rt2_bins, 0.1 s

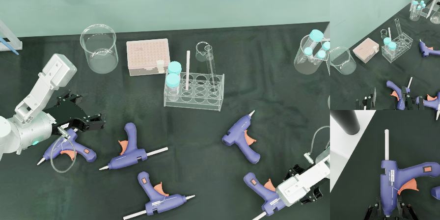R 338 -223 63, -14 33 -93, 84 53 6, 30. L 481 222 245, 55 -55 -63, -68 -73 4, 51. Camera 68 78 1071, 44 -1 -90, -2 -100 0

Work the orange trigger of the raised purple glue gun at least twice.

0 128 127 122 125 128 128 255 129 130 128 130 127 129 73
